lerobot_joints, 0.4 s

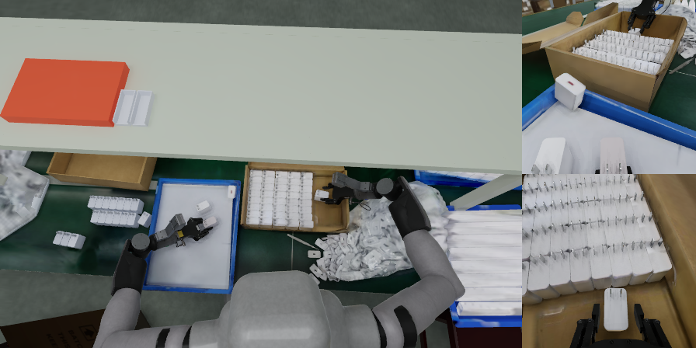R joints 21 53 -34 -75 19 6 61, 445 -241 70, 24 67 -70, 94 -33 0, 42. L joints 1 51 23 -75 -26 -15 -57, 372 235 31, 32 -80 -50, -93 -37 -1, 28. Camera 79 30 1228, 38 -2 -93, -9 -100 -1
{"right_j1.pos": 21.1, "right_j2.pos": 53.5, "right_j3.pos": -33.6, "right_j4.pos": -75.0, "right_j5.pos": 19.4, "right_j6.pos": 6.0, "right_j7.pos": 60.6, "right_grip.pos": 59, "left_j1.pos": 1.4, "left_j2.pos": 50.7, "left_j3.pos": 22.7, "left_j4.pos": -74.5, "left_j5.pos": -25.6, "left_j6.pos": -14.7, "left_j7.pos": -56.8, "left_grip.pos": 40}

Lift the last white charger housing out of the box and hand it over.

{"right_j1.pos": 22.3, "right_j2.pos": 54.3, "right_j3.pos": -36.3, "right_j4.pos": -75.3, "right_j5.pos": 20.9, "right_j6.pos": 6.1, "right_j7.pos": 59.0, "right_grip.pos": 0, "left_j1.pos": 1.5, "left_j2.pos": 50.8, "left_j3.pos": 22.7, "left_j4.pos": -74.7, "left_j5.pos": -25.8, "left_j6.pos": -14.0, "left_j7.pos": -56.6, "left_grip.pos": 68}
